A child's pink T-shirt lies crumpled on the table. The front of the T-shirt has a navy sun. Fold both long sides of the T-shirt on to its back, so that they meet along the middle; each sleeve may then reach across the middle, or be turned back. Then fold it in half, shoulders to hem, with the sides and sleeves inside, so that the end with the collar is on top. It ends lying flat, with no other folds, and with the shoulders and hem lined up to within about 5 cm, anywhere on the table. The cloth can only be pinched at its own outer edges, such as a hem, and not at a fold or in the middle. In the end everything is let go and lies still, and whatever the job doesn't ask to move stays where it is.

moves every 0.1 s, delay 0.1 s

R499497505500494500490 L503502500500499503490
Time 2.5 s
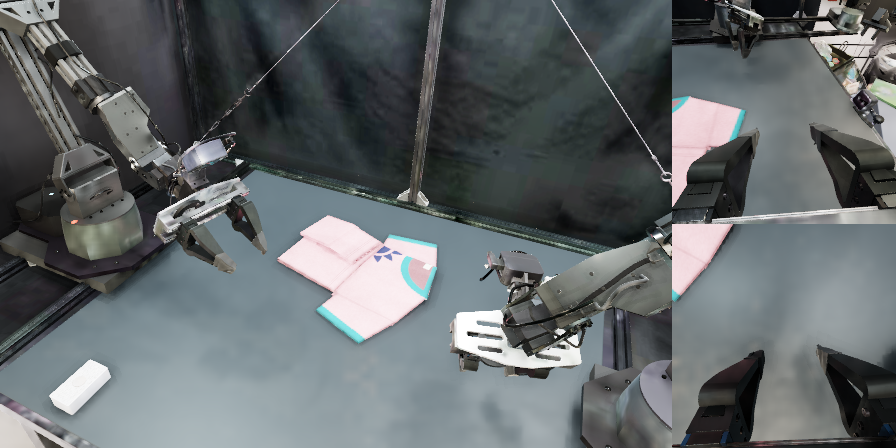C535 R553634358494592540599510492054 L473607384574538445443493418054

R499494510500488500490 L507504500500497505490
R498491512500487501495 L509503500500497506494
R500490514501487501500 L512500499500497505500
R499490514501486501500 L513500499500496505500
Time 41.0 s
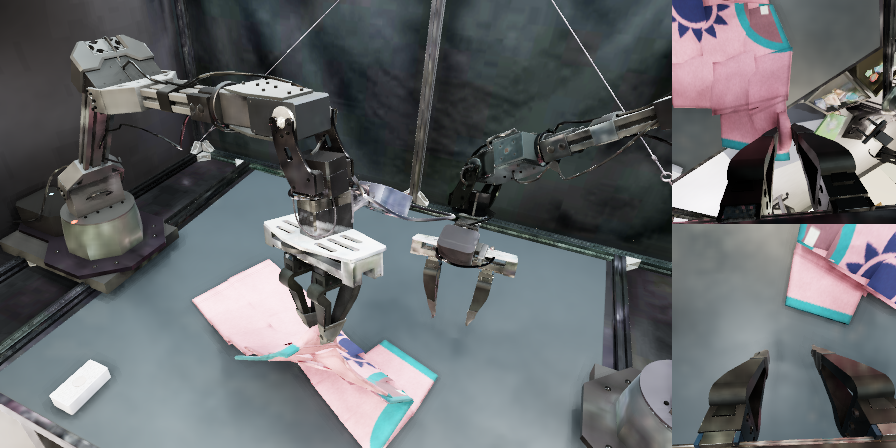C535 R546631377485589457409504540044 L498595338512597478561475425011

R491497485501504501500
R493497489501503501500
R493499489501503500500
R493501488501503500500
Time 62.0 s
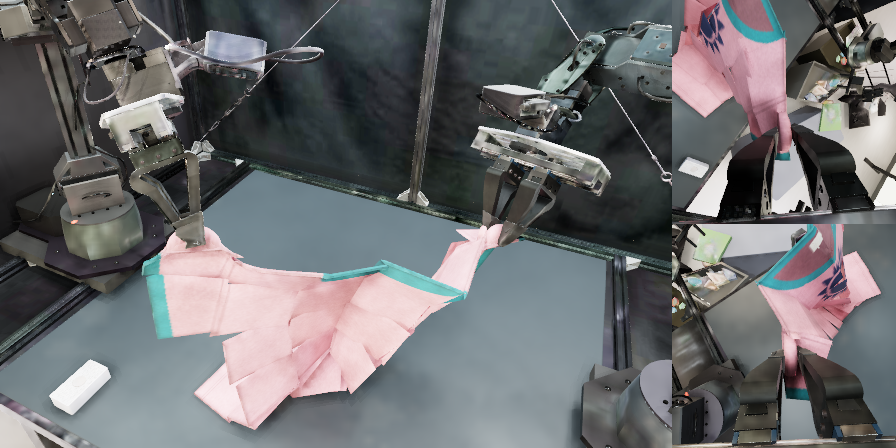C535 R546580359455577456443513581011 L471562335541587474528460413011

R494481491499504502490 L490488501499503496490
R494482491499504502490 L490489502500503496490
R494481491499505502490 L490490501500503497490
R495487494499503501490 L493494502500502498490
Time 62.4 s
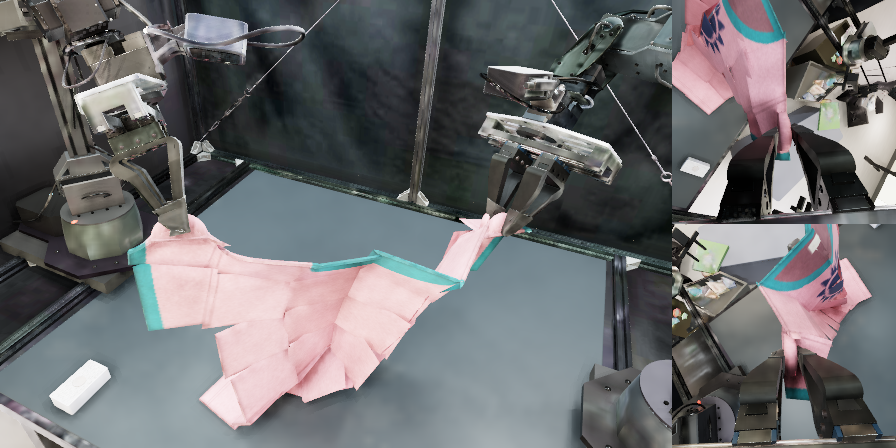C535 R545574357452577458449514585011 L468559335543586472525459412011

R494487494499503501490 L493493501500502497490
R494485493499504501490 L492492502500503496490
R493483491499504502490 L491491501500503496490
R493482490499504502490 L491490502499503496490
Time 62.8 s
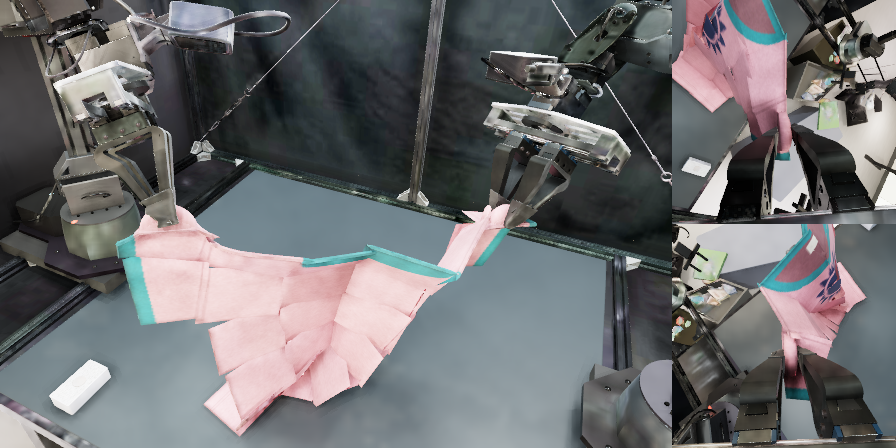C535 R545570355450576459453516587011 L466557335545585471522458412011

R493482491499505502490 L491491501499504496490
R493481491499505502490 L491491502500504496490
R494486494499503502490 L493494501500503497490
R493487495499503501490 L494494501500503497490
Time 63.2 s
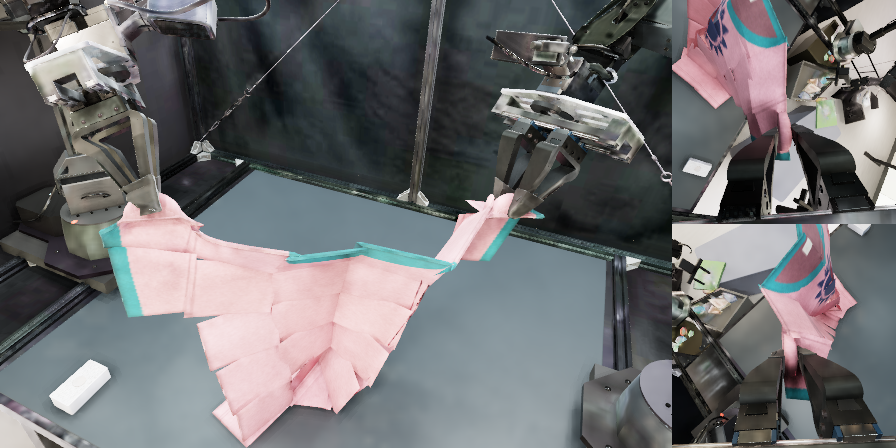C535 R544565352448576461458517589011 L463554335546583468518456412011

R493485493499504501490 L493493501500503496490
R492483492499504501490 L492492501500503496490
R493483491500504501490 L491492501500503496490
R493483491500505501490 L491492501500504496490
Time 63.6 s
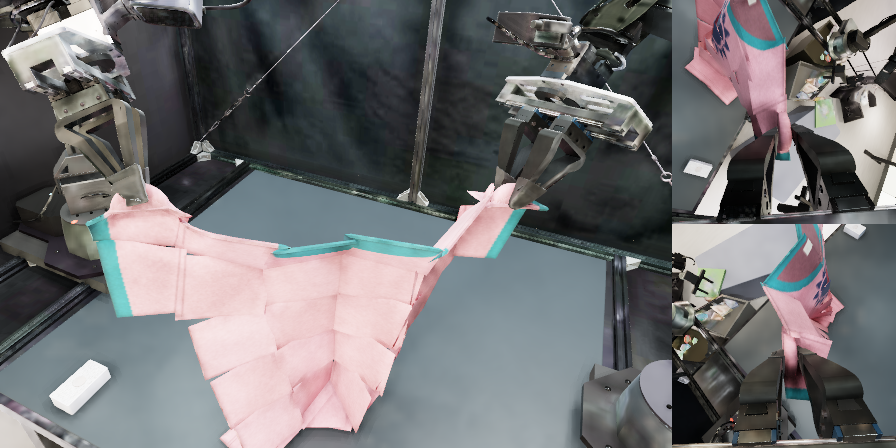C535 R542561350446575462463519591011 L461552335548581467515455412011

R493483491499505501490 L491492501500504496490
R494488494499503501490 L494495501500503497490
R493488495500503500490 L495495501500502497490
R493487494500504500490 L494495501500503496490
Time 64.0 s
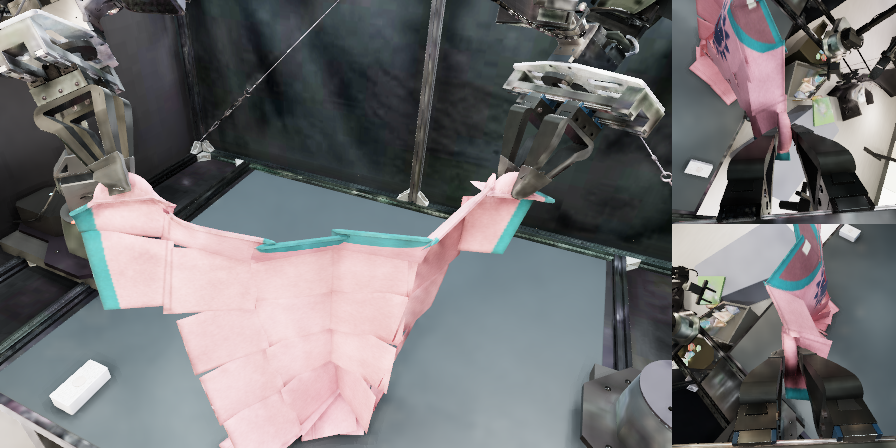C535 R541557348445575464468520593011 L459550335549579465512454412011

R492484492500505500490 L492493501500503496490
R492483492499505499490 L491493501500503496490
R492482491500505500490 L492492501500503496490
R492484491499505500490 L492493501500503496490
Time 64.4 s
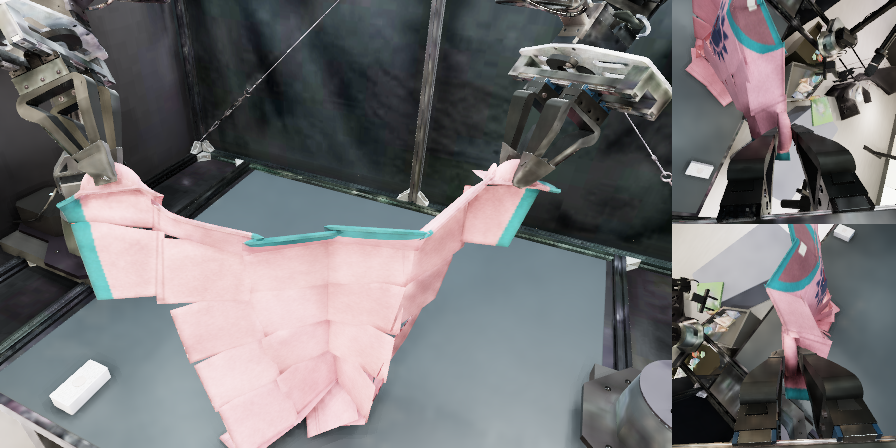C535 R540552345444576467475522594011 L457547336551577463508453412011

R493489494 L495496501500503497490
R493489495500503500490 L495495501500503497490
R492487494500504499490 L494494501500503497490
R491486492500504499490 L493493501501503497490
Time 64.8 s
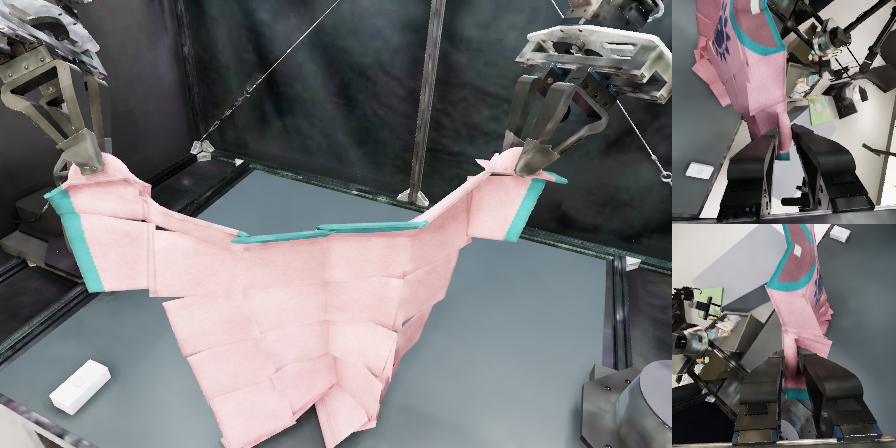C535 R539548343444577470480523595011 L455545336552576461505451413011

R490485491499504499490 L492492500501504496490
R490485491499504499490 L492492501500504496490
R491486491499504499490 L492490501499504496490
R486477485500507498490 L487483502500506496490
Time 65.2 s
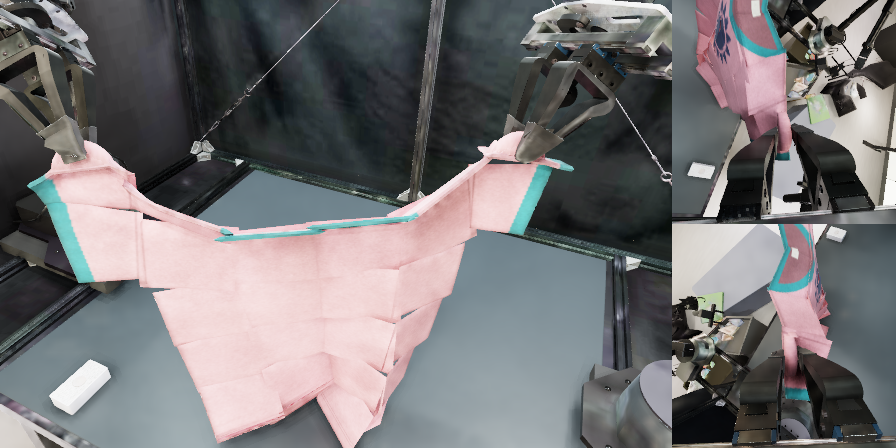C535 R537543340444578472486525596011 L452542336553574459501451413011

R482468478500510498490 L482476501500508496490
R478462471500509499490 L477467501500510497490
R477462470500509500490 L475461502499511498490
R484476482501506501490 L484474501499507499490
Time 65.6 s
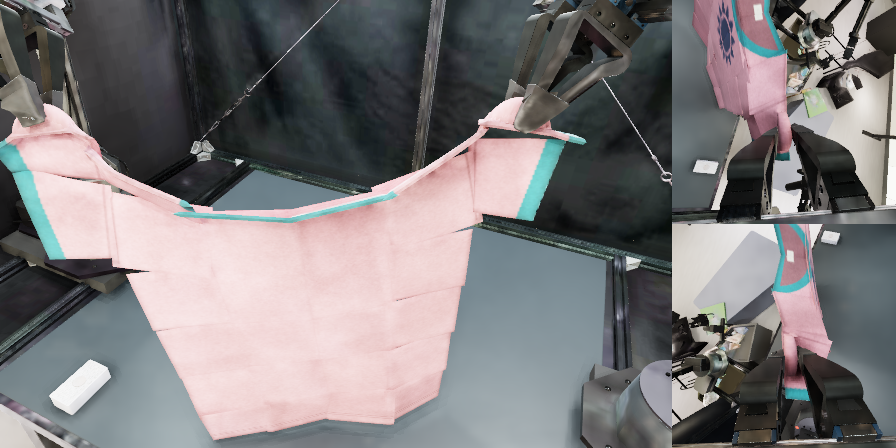C535 R531532332443579478499526596011 L446534337551572454491451413011

R491489492 L493490499500504499490
R495496500 L499500497
R496498500 L500501496
R496499500 L500502497
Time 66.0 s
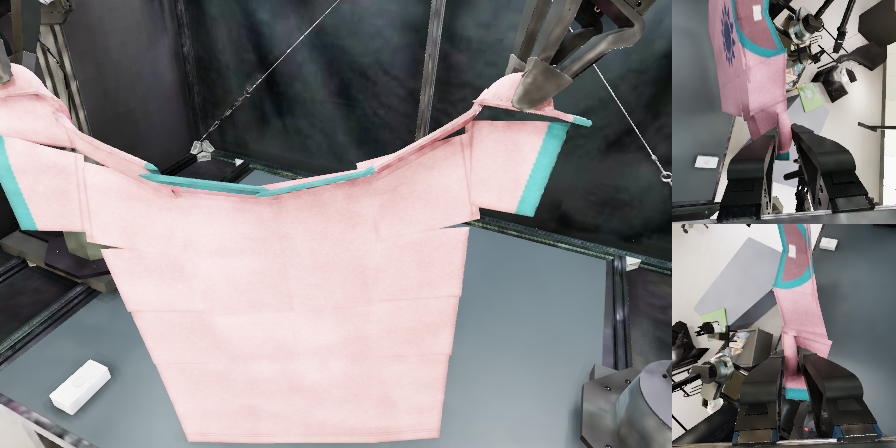C535 R529528329442579480502525597011 L443529338550572451487450414011

R496499499 L501502496
R497499499 L501502496
R498499498 L501502497
R499499499 L500502498
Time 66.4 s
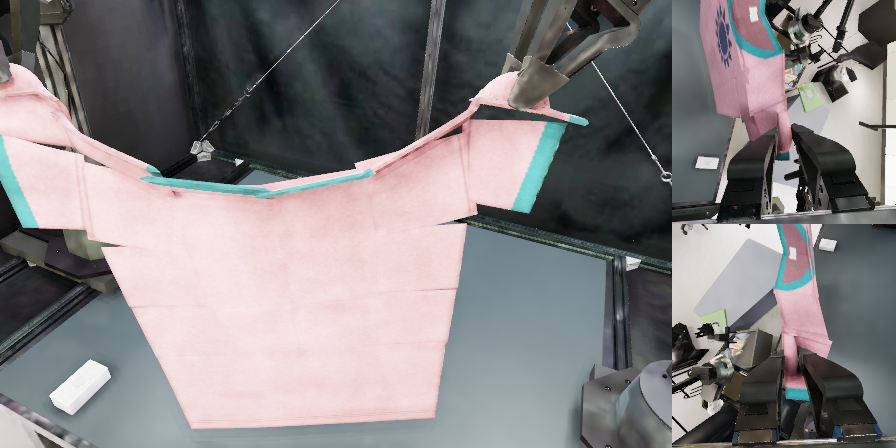C535 R529528329442579481502525597011 L443529337550572451486450414011

hold
hold
hold
hold
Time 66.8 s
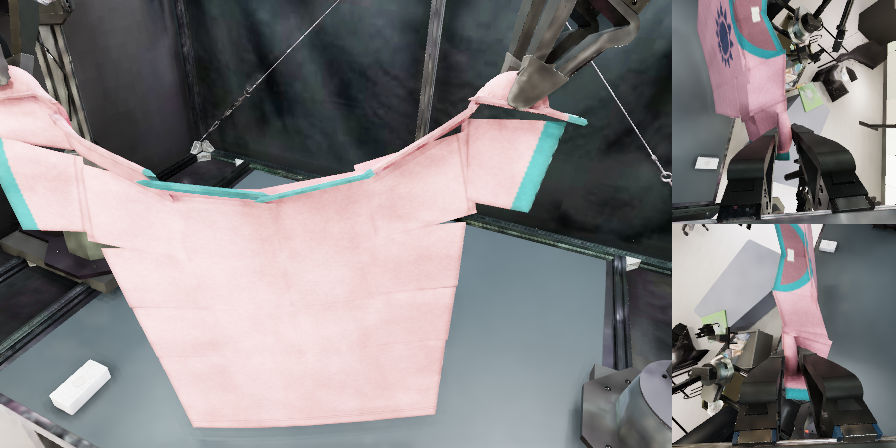C535 R528528329442579481502525597011 L443529337550571451486450414011

hold
hold
hold
hold
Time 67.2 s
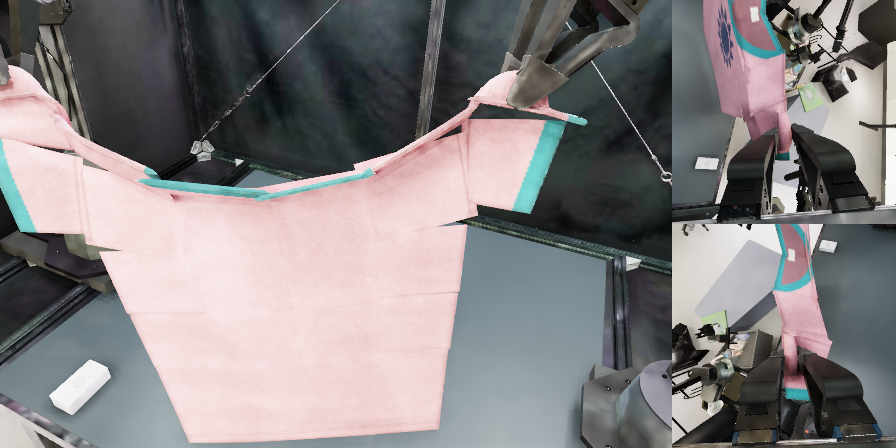C535 R528528329442579481502525597011 L443529337550571451486450414011

hold
hold
hold
hold
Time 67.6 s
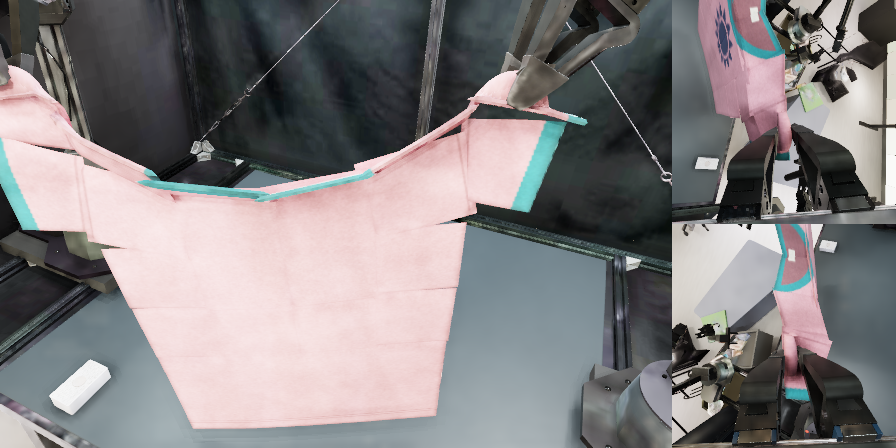C535 R528528329442579481502525597011 L443529337550571451486450414011

hold
hold
hold
hold
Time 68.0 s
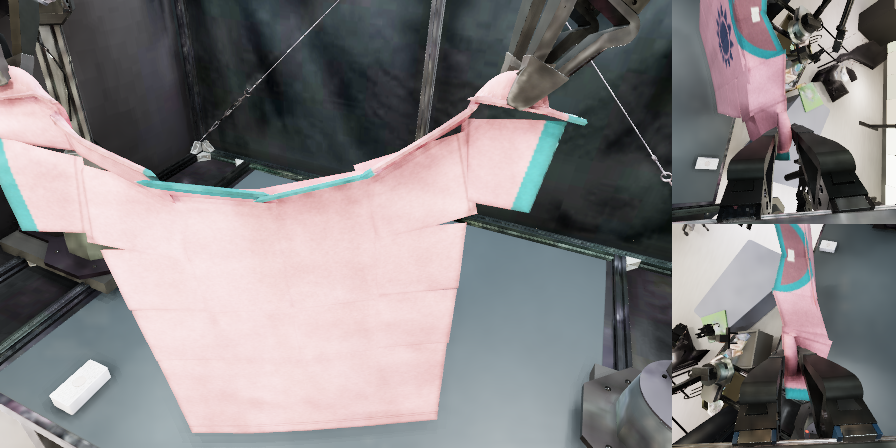C535 R528528329442579481502526597011 L443529337550571451486451414011

hold
hold
hold
hold
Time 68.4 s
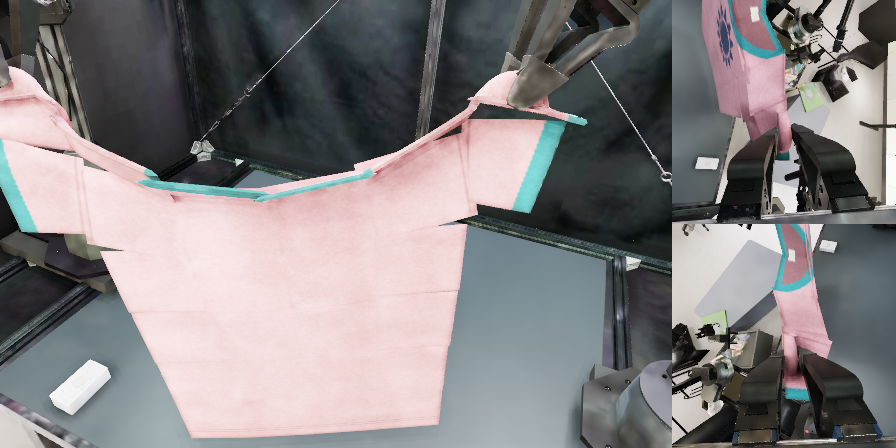C535 R528528329442579481502526597011 L443529337550572451486451414011

hold
hold
hold
hold
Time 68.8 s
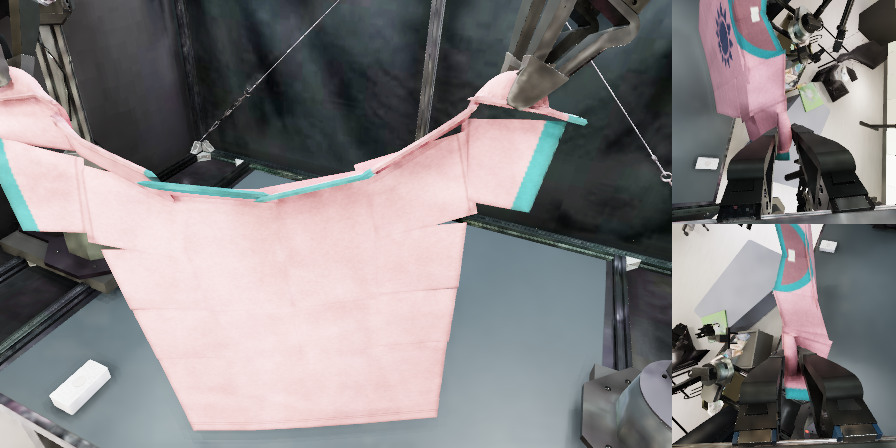C535 R528528329442579481502526597011 L443529337550572451486451414011

hold
hold
hold
hold
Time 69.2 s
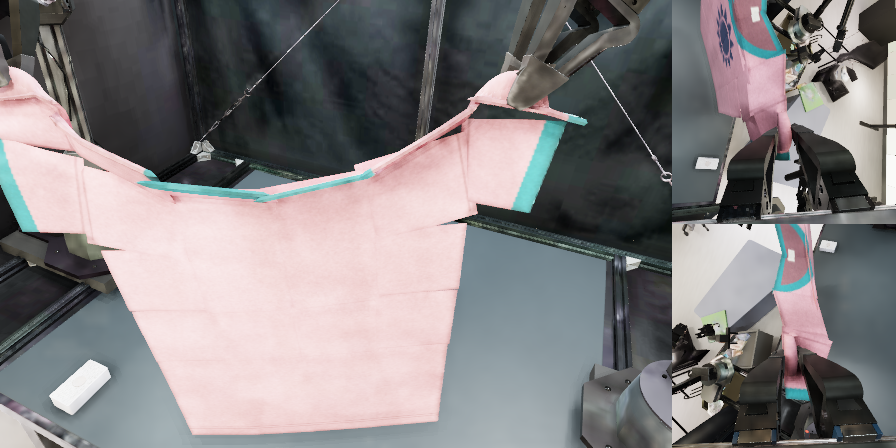C535 R528528329442579481502526597011 L443529337550572451486451414011

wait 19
R501499499 L499500500
R503500500 L497499501
R504499500 L496499501
R505499499 L496499501
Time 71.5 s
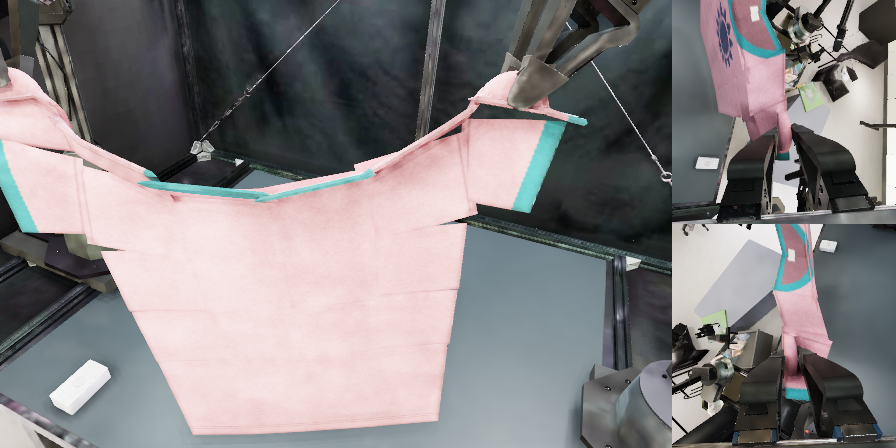C535 R528528329442579481502525597011 L443530336550572451486451414011

R506500499 L496499501
R507500500 L497499502
R507500500 L496499502
R506501499 L496498503500498501490
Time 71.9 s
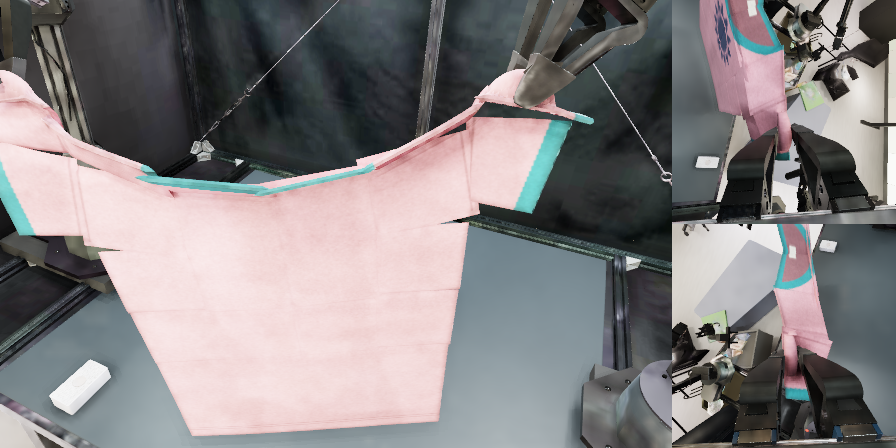C535 R530527329441579481502525597011 L441530336549572451485451414011

R507501499 L496497503
R507501499 L496497503
R507501500 L497495502
R506501500 L496496502
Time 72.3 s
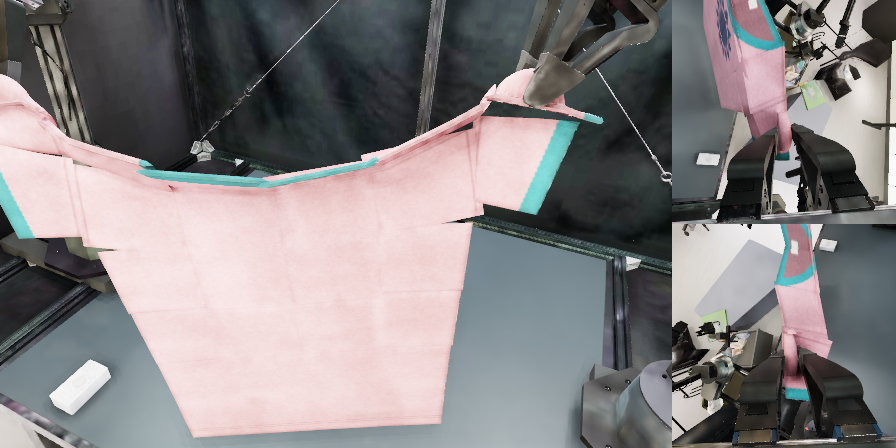C535 R531527329441579481502525597011 L440531336549573452486452413011

R506501499 L497496502
R507501499 L496495502
R505501500 L496496503
R504502500 L498495503
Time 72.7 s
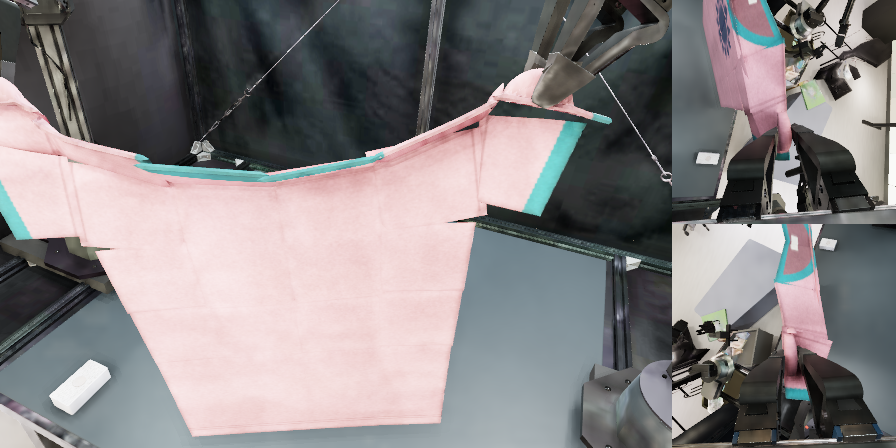C535 R532527329441579481502525597011 L439531336549573452486452413011

R503502500 L498495503
R502502500 L500496503
R502501500 L499495503
R502501500 L499496503
R502501500 L500495503
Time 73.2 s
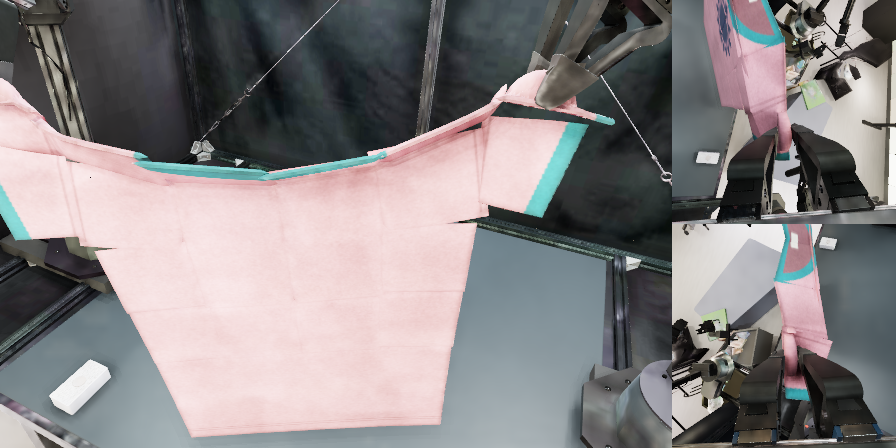C535 R533527329441579481502525597011 L439531336549573452487452413011

L500496502
L499497501
L500497501
L500498501
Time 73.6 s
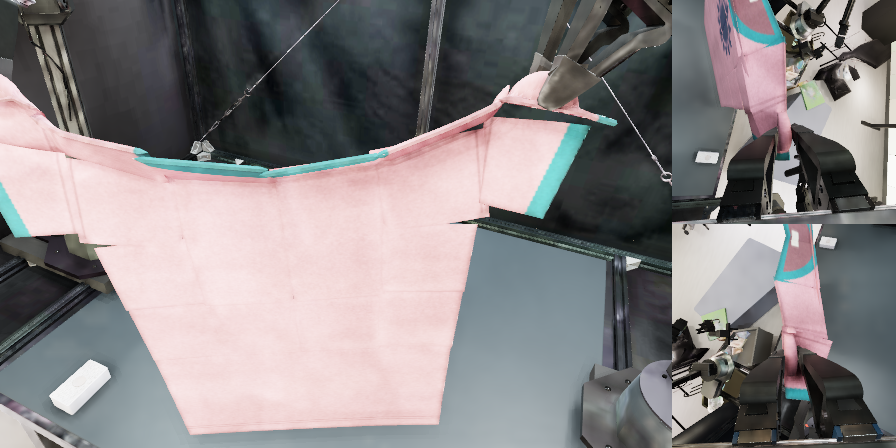C535 R533527329442579481502525597011 L439530337549573452487452413011

hold
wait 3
R500506500 L500501500
R500512500 L500502500
R499515501 L500503500
